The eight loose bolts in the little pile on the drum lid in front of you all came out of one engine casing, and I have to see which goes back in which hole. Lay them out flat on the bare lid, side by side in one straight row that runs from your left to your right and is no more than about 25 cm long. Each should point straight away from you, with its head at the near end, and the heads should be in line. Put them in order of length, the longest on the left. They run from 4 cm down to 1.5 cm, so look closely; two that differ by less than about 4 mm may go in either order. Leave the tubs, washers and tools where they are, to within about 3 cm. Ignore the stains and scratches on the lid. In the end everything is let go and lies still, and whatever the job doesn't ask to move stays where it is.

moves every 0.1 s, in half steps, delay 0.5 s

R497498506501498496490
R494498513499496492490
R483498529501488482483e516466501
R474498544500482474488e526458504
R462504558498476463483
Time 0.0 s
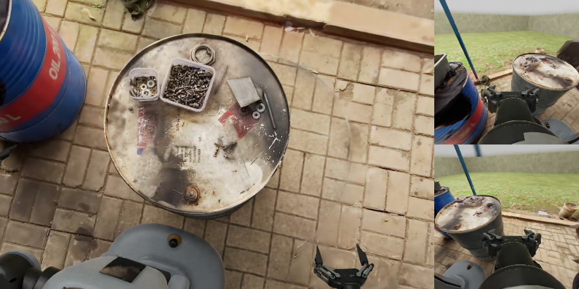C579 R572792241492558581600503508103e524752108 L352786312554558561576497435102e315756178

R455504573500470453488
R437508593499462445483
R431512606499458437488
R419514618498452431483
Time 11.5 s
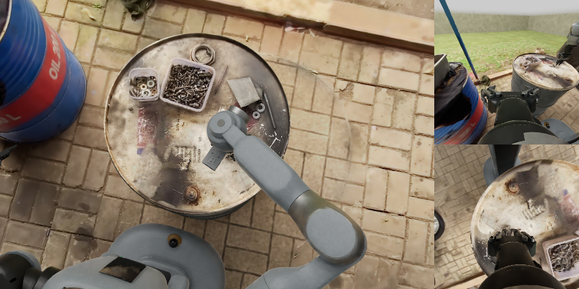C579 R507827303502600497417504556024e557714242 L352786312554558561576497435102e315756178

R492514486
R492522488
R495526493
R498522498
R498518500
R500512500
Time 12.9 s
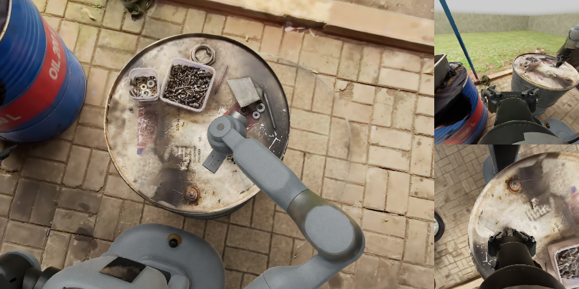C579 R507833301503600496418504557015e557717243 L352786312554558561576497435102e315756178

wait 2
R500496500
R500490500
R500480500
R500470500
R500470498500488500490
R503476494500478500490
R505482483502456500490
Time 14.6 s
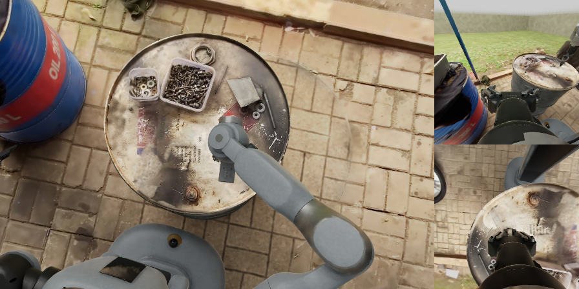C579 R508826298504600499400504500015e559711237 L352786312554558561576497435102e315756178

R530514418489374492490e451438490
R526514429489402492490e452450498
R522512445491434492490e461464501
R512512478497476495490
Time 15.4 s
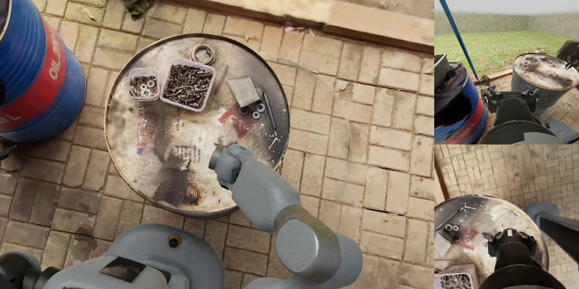C579 R508829287502600504466504406015e542683237 L352786312554558561576497435102e315756178

R501500506
R501498504
R501498504
R501498504
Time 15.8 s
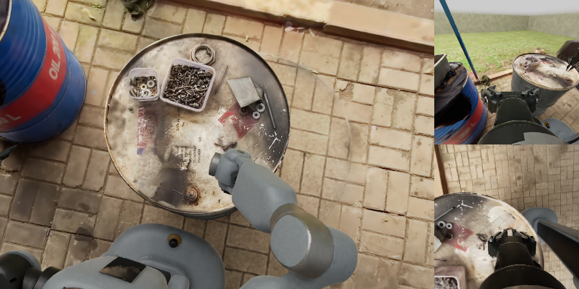C579 R509832285503600502472503404015e540683238 L352786312554558561576497435102e315756178

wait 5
R500500500500500500514
R500500500500500500505
hold
hold
hold
hold
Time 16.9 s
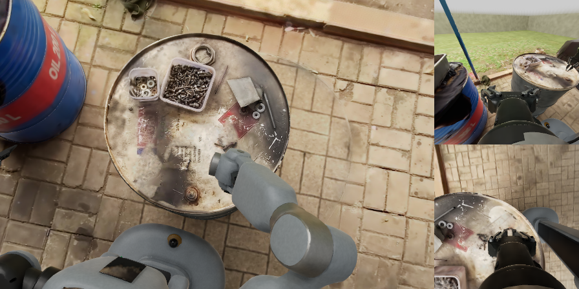C579 R509832286503600503472504404016e540683239 L352786312554558561576497435102e315756178

hold
R500490500
R500480500
R498480500500506502500
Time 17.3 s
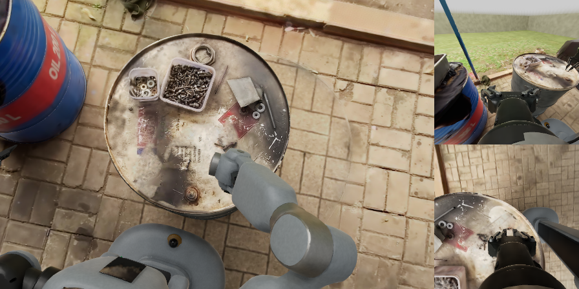C579 R509832286503600503472504404020e540683239 L352786312554558561576497435102e315756178

R498484502500512502500
R497490506500524500500e488488498
R496492511502532500500e483488503
R499492516502544500500
R499492518502556500500
R494492525502568502500e482492509
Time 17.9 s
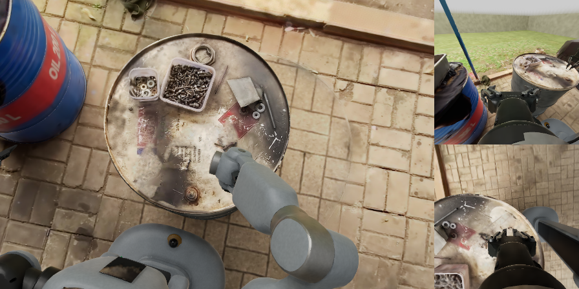C579 R509830286503600503470504405020e540682237 L352786312554558561576497435102e315756178

R491492527501578504500e467486513
R498490534502588502500
R498492534501596504500
R496492536501598504500
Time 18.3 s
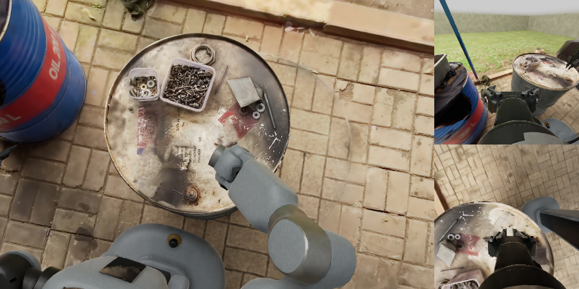C579 R509828288503600503443504418020e538680237 L352786312554558561576497435102e315756178

R498492536499598504500
R498494536499598506500e519520507
R498496536499598506500e546534502
R486498534498598512500
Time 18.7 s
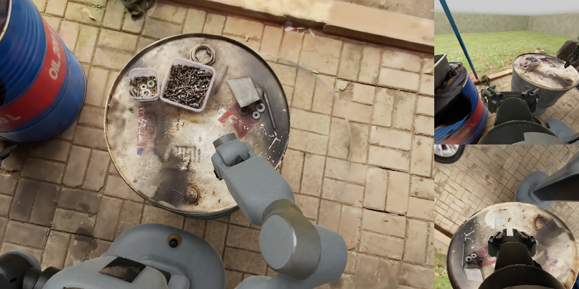C579 R508826292501600502406501466020e534679239 L352786312554558561576497435102e315756178

R486498536498596510500
R492498537498598510500e540538505
R488500534496596510500e552548503
R484502534496598513500
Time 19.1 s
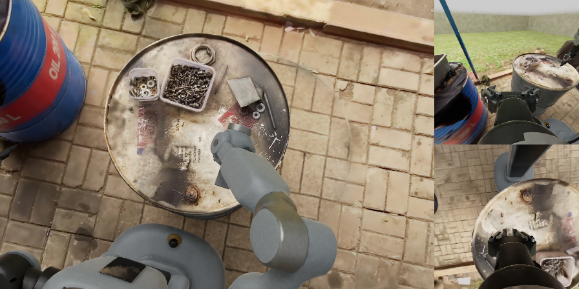C579 R508825297499600502408498539020e531679241 L352786312554558561576497435102e315756178

R484502536498598514500
R490502535498590512500
R491502531496584511500
R491504529498572512500
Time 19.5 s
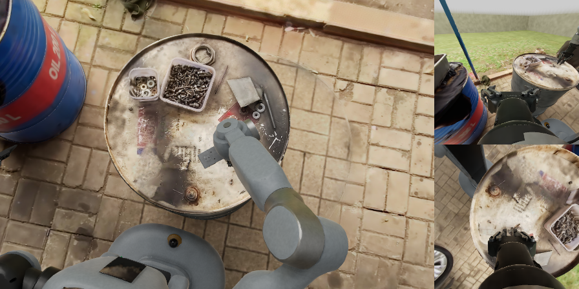C579 R505825302494600503459495591020e538685242 L352786312554558561576497435102e315756178

R492504525498560510500e494506509
R493504519497548508500e471482515
R503502519498536502500
R504504513500524502500
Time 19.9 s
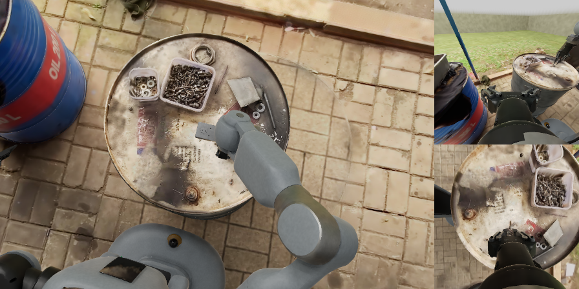C579 R501825307490599506521497598020e544692243 L352786312554558561576497435102e315756178

R503504509500516502500e472480509
R502504502500508500500e472478509
R505498505
hold
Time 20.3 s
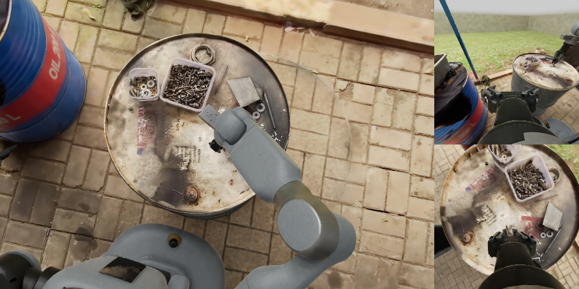C579 R497826312485599509565503576020e543694245 L352786312554558561576497435102e315756178

hold
hold
R493510507
R487516514
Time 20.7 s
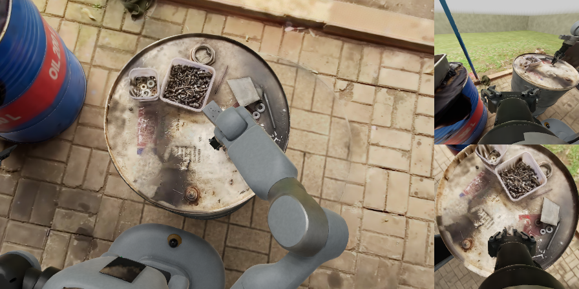C579 R498827314486598510572504569020e540692246 L352786312554558561576497435102e315756178

R490522510e463494524
R495520507e460488521
R506518501
R504514503
R502512502
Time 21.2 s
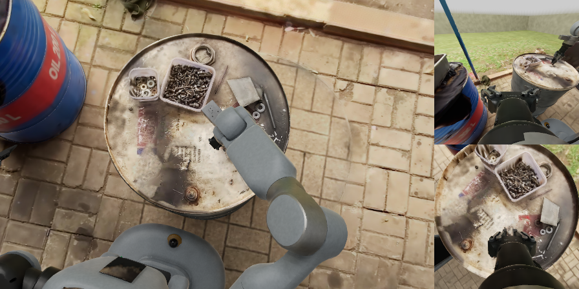C579 R497828314486599510572503569020e538692247 L352786312554558561576497435102e315756178

R502510502e482496509
R502506502e481492507
hold
R502500502500500500480
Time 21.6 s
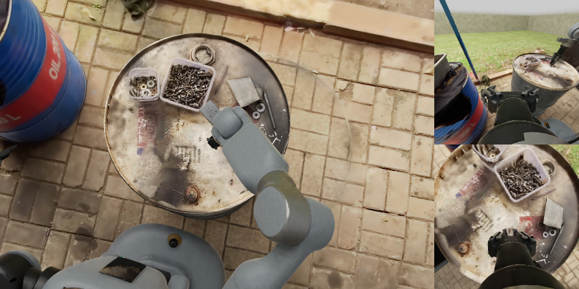C579 R496831315486598510572503569020e533691251 L352786312554558561576497435102e315756178

R500500502500500502480
R500500502500500502489
R502500502500500500491
R502500500500500500491
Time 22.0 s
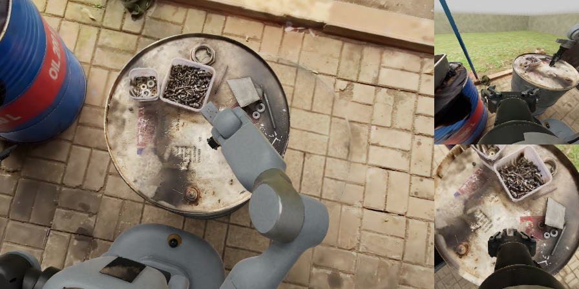C579 R496833315486598510572503569020e531691252 L352786312554558561576497435102e315756178

R500500500500500500491
hold
hold
hold
